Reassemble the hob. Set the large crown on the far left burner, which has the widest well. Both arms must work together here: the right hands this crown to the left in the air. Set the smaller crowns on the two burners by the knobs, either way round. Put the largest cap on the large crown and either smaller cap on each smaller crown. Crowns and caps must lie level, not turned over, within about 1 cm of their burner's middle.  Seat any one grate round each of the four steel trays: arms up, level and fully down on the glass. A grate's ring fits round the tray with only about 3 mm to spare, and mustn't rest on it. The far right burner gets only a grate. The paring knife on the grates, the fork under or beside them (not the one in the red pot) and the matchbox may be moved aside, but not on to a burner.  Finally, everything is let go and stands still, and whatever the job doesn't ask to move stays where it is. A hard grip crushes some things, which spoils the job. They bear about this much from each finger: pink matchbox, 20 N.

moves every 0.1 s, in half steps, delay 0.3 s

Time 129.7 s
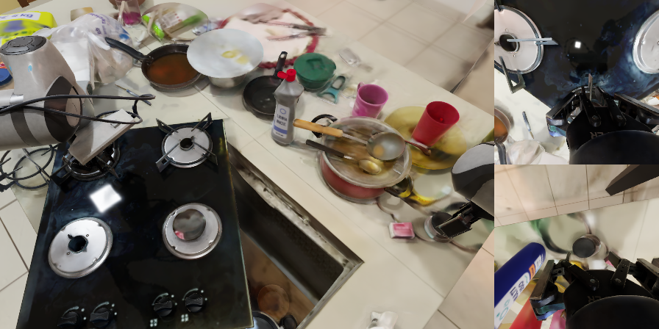C557 R619677325492599511418500443088e589529247 L411667360500600500440500420031e424534262

R500534504502474501500 L497412501
R502534505501478498500 L495422502
R502540510499486497500 L465436504
R501542512499492497500 L437456504
R501544516499494497500 L418470507498498505500
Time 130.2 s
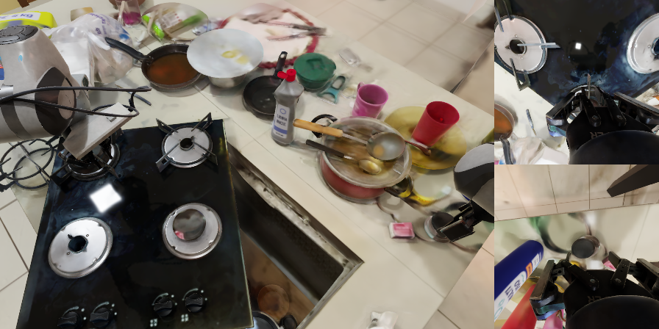C557 R619678324490599511424500435088e590530248 L412657360502600500440502420031e422532259

R505542518 L402484508498500505500
R508542521 L394492511498500505500
R510540522 L389498511
R509534524 L417502513
R509534524 L418506516
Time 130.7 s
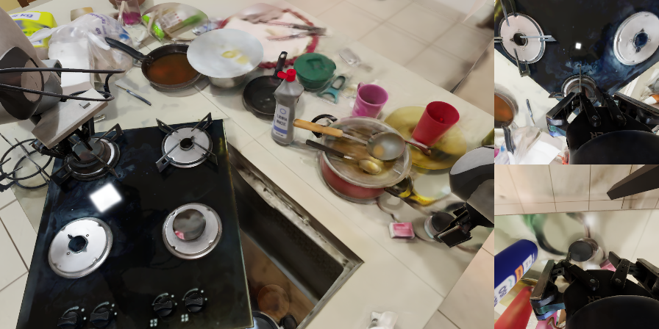C557 R618682323489599510426499433088e591531250 L398651359502600500441501419031e419530255

R507534523 L415510518
R507536523 L407512521
R507534523 L417514524
R510530522 L423518524
R510526522 L435520527
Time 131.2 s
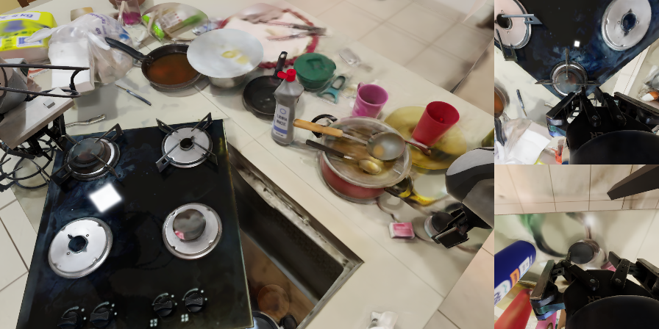C557 R618684324489599510426499433088e591532251 L385650358501600501441501419031e416530256

R510524522 L441520528
R508524521 L448520527
R508524521 L454520528
R507522519 L462520526
R505518513 L464518525
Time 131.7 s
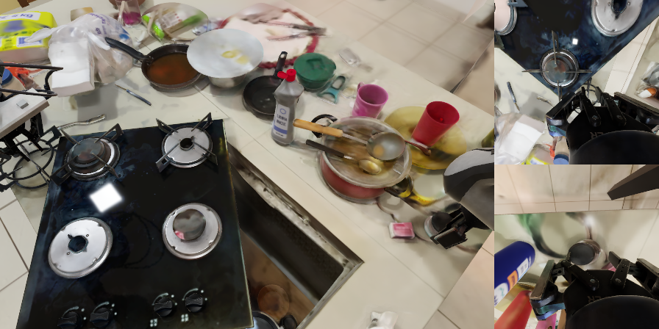C557 R618685325490599510426499433088e591533253 L374650357500600500441500419031e413531258

R504512506 L466518526
L467518524
R500496500 L467518524
R499492497 L471518524
R497490497 L478518525
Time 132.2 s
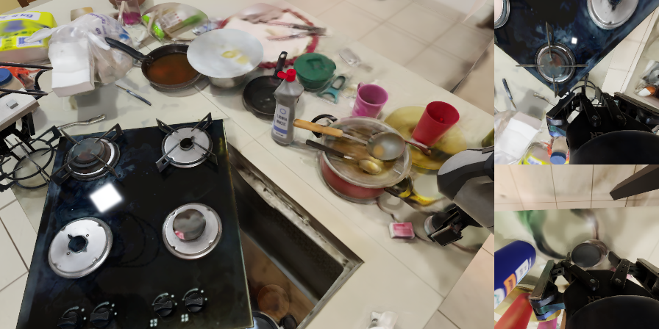C557 R619689327491599510426500432088e592535256 L370650358500600500441500419031e412532259

R497490497 L482518525
R497492497 L485518524
R497492497 L487520525
R497492497 L486518522
R497492497 L490516517
